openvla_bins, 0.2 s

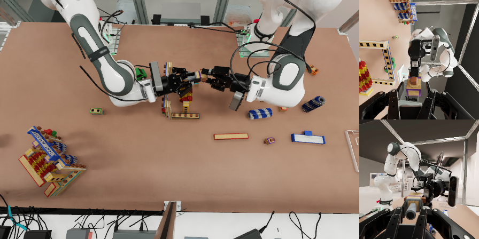R 68 -173 687, 97 -25 -3, 22 91 -34, 31. L 98 -179 683, -93 -29 22, -12 -32 -94, 56. Camera 935, 0 -32 -95

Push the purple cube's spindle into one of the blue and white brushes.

128 128 128 128 128 128 1 128 128 128 129 128 128 43
